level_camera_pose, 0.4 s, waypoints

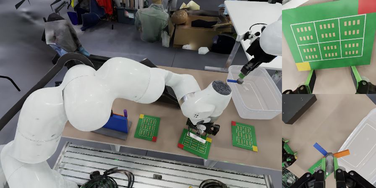R 453 537 578, -12 98 17, 82 0 58, 19. L 287 793 436, 2 100 5, -90 0 43, 75. Camera 798, 0 76 65, 100 0 0
R613634395488598517582500558019 L572698359502600505410500543075

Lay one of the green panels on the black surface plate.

R613634395488598517582500558000 L569699351503600504414500552075
